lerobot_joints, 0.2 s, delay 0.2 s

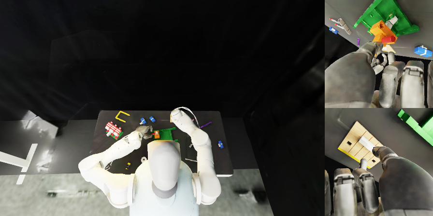R joints 84 -8 -22 37 -89 23 -17, 633 -132 53, -2 -18 -98, -100 8 0, 24, tips -36 -80 201, -32 -109 201, -18 -76 102, 2 -77 94, 20 -85 82. L joints 55 -55 15 108 -92 2 -31, 455 86 126, 9 -49 -87, 99 17 0, 21, tips -44 85 194, -43 113 194, -20 77 100, 0 79 94, 18 86 83. Camera -91 25 1366, 54 -2 -84, -2 -100 1
{"right_j1.pos": 83.6, "right_j2.pos": -7.9, "right_j3.pos": -22.1, "right_j4.pos": 36.6, "right_j5.pos": -88.9, "right_j6.pos": 23.0, "right_j7.pos": -17.2, "right_grip.pos": 25, "right_thumb_x.pos": -35.9, "right_thumb_y.pos": -79.8, "right_thumb_z.pos": 201.0, "right_index_x.pos": -32.4, "right_index_y.pos": -109.2, "right_index_z.pos": 200.5, "right_middle_x.pos": -17.6, "right_middle_y.pos": -75.6, "right_middle_z.pos": 101.6, "right_ring_x.pos": 2.4, "right_ring_y.pos": -77.5, "right_ring_z.pos": 93.7, "right_little_x.pos": 20.0, "right_little_y.pos": -85.0, "right_little_z.pos": 82.0, "left_j1.pos": 54.6, "left_j2.pos": -55.0, "left_j3.pos": 15.4, "left_j4.pos": 107.9, "left_j5.pos": -91.8, "left_j6.pos": 2.1, "left_j7.pos": -31.3, "left_grip.pos": 22, "left_thumb_x.pos": -44.3, "left_thumb_y.pos": 84.8, "left_thumb_z.pos": 193.9, "left_index_x.pos": -43.3, "left_index_y.pos": 112.8, "left_index_z.pos": 194.2, "left_middle_x.pos": -20.5, "left_middle_y.pos": 77.4, "left_middle_z.pos": 100.1, "left_ring_x.pos": -0.5, "left_ring_y.pos": 79.2, "left_ring_z.pos": 93.9, "left_little_x.pos": 17.8, "left_little_y.pos": 85.9, "left_little_z.pos": 82.6}

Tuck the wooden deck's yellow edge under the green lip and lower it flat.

{"right_j1.pos": 80.0, "right_j2.pos": -5.0, "right_j3.pos": -23.1, "right_j4.pos": 29.9, "right_j5.pos": -90.2, "right_j6.pos": 19.6, "right_j7.pos": -13.8, "right_grip.pos": 23, "right_thumb_x.pos": -35.9, "right_thumb_y.pos": -79.8, "right_thumb_z.pos": 201.0, "right_index_x.pos": -32.4, "right_index_y.pos": -109.2, "right_index_z.pos": 200.6, "right_middle_x.pos": -17.6, "right_middle_y.pos": -75.6, "right_middle_z.pos": 101.6, "right_ring_x.pos": 2.4, "right_ring_y.pos": -77.5, "right_ring_z.pos": 93.7, "right_little_x.pos": 20.0, "right_little_y.pos": -85.0, "right_little_z.pos": 82.0, "left_j1.pos": 54.6, "left_j2.pos": -55.0, "left_j3.pos": 15.4, "left_j4.pos": 107.9, "left_j5.pos": -91.8, "left_j6.pos": 2.1, "left_j7.pos": -31.3, "left_grip.pos": 24, "left_thumb_x.pos": -43.8, "left_thumb_y.pos": 85.6, "left_thumb_z.pos": 193.5, "left_index_x.pos": -43.1, "left_index_y.pos": 112.0, "left_index_z.pos": 193.9, "left_middle_x.pos": -20.5, "left_middle_y.pos": 77.4, "left_middle_z.pos": 100.0, "left_ring_x.pos": -0.5, "left_ring_y.pos": 79.2, "left_ring_z.pos": 93.9, "left_little_x.pos": 17.8, "left_little_y.pos": 86.0, "left_little_z.pos": 82.6}
